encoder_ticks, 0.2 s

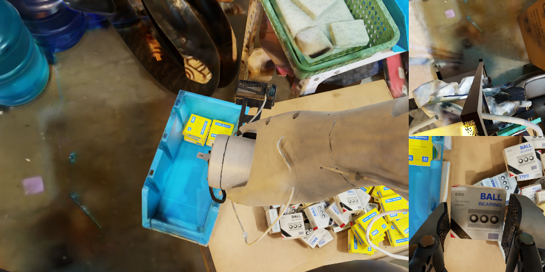R joints 41 -93 -64 -101 127 37 -23, 448 -151 162, 37 -28 -89, -44 -89 10, 49. L joints 117 15 -147 -106 -14 11 -72, 461 341 474, 54 -14 -83, -29 -96 -3, 121. Camera 186 27 1016, 34 -9 -94, -26 -96 0
2516,994,1320,902,3495,2471,1789,49,3376,2214,373,840,1886,2177,1233,121

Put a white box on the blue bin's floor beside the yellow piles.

2475,920,1337,1003,3567,2514,1744,6,3376,2214,373,840,1886,2177,1233,121
